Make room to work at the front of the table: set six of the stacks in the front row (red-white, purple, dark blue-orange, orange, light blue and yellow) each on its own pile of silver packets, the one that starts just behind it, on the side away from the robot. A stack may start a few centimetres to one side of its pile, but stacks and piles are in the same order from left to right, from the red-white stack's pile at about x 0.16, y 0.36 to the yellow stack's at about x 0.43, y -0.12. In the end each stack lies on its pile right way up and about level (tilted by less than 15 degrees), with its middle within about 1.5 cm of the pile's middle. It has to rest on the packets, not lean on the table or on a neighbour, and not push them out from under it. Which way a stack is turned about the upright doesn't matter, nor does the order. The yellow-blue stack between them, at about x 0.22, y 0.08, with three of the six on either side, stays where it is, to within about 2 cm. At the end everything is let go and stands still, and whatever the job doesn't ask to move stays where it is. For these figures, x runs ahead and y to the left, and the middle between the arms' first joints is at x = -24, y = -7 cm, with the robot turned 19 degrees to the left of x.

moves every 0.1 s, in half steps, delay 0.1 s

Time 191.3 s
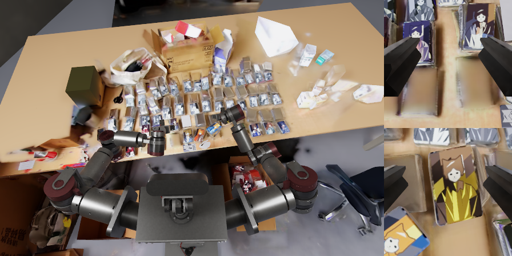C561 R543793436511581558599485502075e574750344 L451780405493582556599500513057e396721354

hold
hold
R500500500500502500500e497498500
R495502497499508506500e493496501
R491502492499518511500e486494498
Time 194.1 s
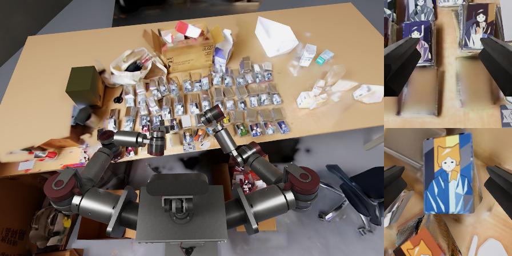C561 R529801417522589540563518424075e553740339 L451780405493582556599500513057e396721354

R499528498
R500524500
R502522499
R502512499500500500460
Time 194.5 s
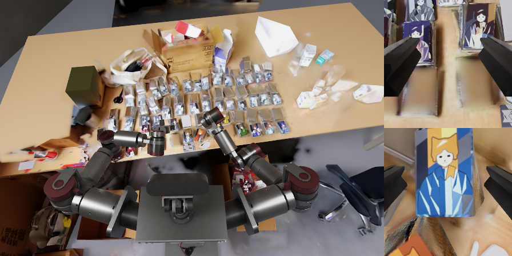C561 R529806417522589540563518424075e553742338 L451780405493582556599500513057e396721354

R500504500500500500460
R500502500500500500460
R500500500500500500460
R500500500500500500460
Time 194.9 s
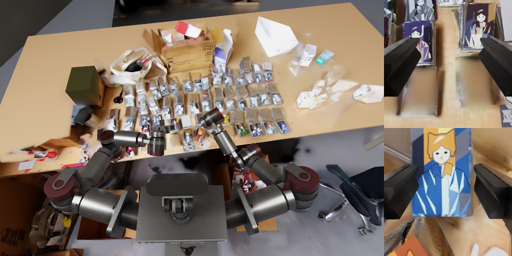C561 R529806417522589540563518424051e554742338 L451780405493582556599500513057e396721354

R500500500500500500460
R500476500
R500450500
R499446521500482500490e516490523
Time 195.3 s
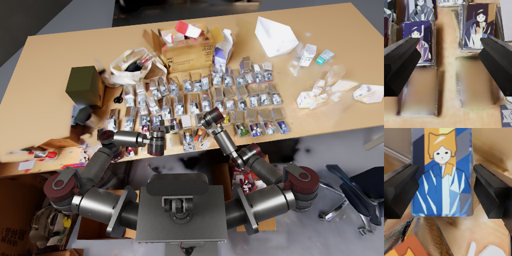C561 R530802416522589539563518424049e555742339 L451780405493582556599500513057e396721354

R501452540502466499490e531500529
R509460549503464500490
R507464551501464502490
R507480531500480500490
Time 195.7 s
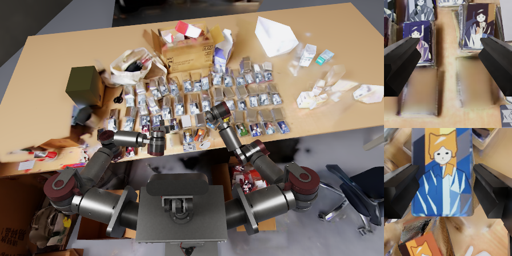C561 R530793424511589544582517445049e559741343 L451780405493582556599500513057e396721354

R504494512
hold
hold
hold
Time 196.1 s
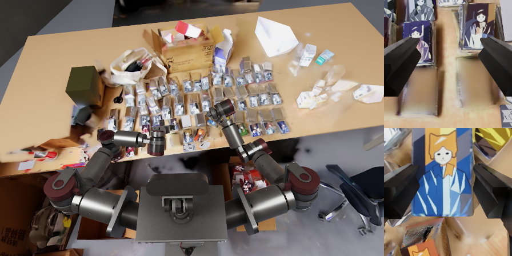C561 R530792426510589544583517446049e562741345 L451780405493582556599500513057e396721354

R501502507500484500490
R501506514500470500490
R505510516500466503490
R504512517500464503490
R507514518500466500490
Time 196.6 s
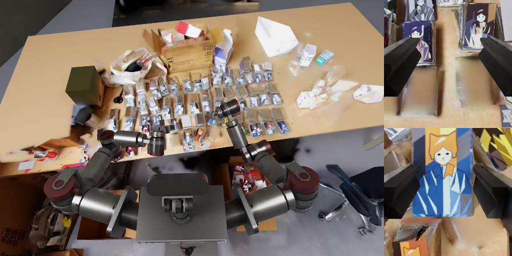C561 R530793429498589546594517470049e567744346 L451780405493582556599500513057e396721354

R507512518500466500490
R504512517498466501490
R504514517498466501490e522504505
R505516516500466500490e521504504
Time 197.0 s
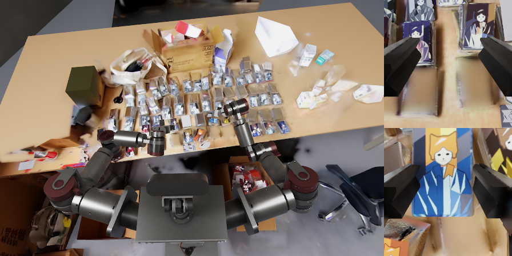C561 R530795433486589543599517497048e574745347 L451780405493582556599500513057e396721354

R504518515500468503490
R503520513498472501490
R504524512500476500490
R502522506500488500490
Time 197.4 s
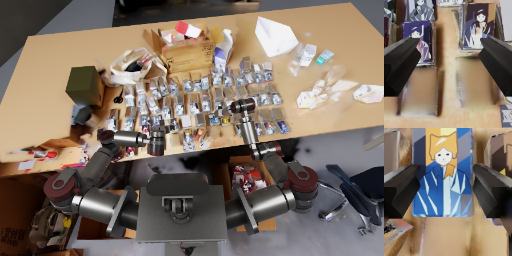C561 R530800435477589539597517519048e578746348 L451780405493582556599500513057e396721354

R503520503
R502512499500500500514
R500504497500500500514
R500486497500500500512
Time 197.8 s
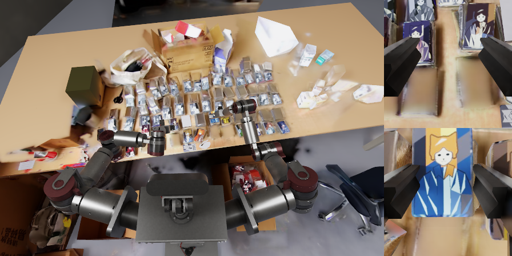C561 R531802436476589539597517519058e578746348 L451780405493582556599500513057e396721354

R500468500
R481452479505512496512e460498489
R462442459508526491512e433502471
R464468465505514493508
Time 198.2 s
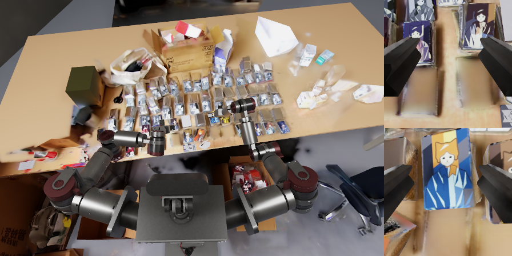C561 R528793432483589543599514509070e575745347 L451780405493582556599500513057e396721354

R486492488
hold
hold
R496504495499502498500e494498499
R486512486497508497500e482498494
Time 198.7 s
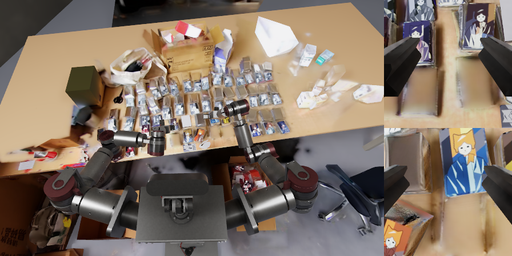C561 R525792430485588544599513509071e569746345 L451780405493582556599500513057e396721354

R473522473496514495500e469498487
R463526460497518493500e455496479
R457526453498520488500e445494473
R454522450503522487500e441490468
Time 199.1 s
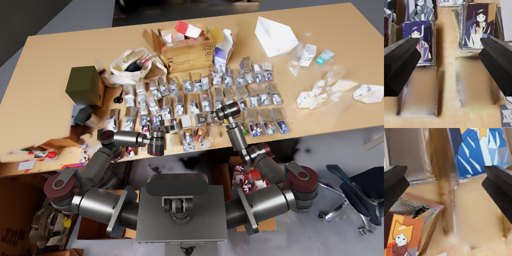C561 R520798423496590543599508494071e562745341 L451780405493582556599500513057e396721354

R453512451508522488500e440490464
R458502454513522487500e442488462
R462492459516520487500e447486463
R467484468517514492500e457488465
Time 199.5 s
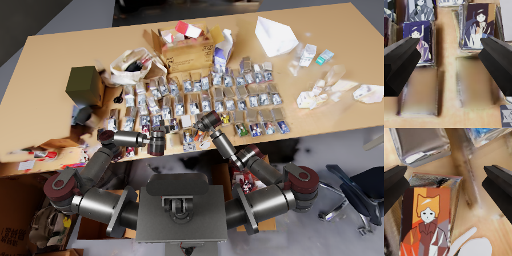C561 R512799414512586550597501476071e551743334 L451780405493582556599500513057e396721354

R472484479513510494500e467492472
R483490485507506497500e481494482
R492494493e494498492
hold
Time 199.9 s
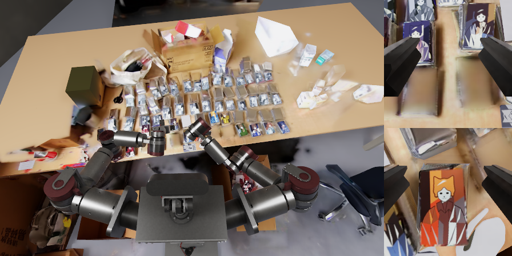C561 R508797411516582554596500471071e546741330 L451780405493582556599500513057e396721354

hold
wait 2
R499510496
R499518493
R499522493
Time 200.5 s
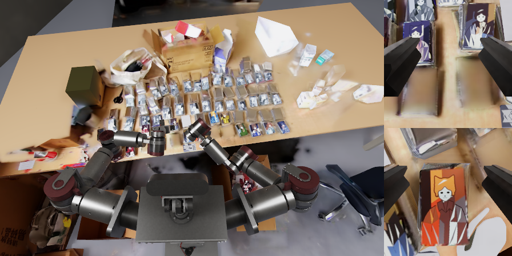C561 R508798410517582555596500471071e546742330 L451780405493582556599500513057e396721354

R501524494
R500526497
R502526499
R502522499e510506510
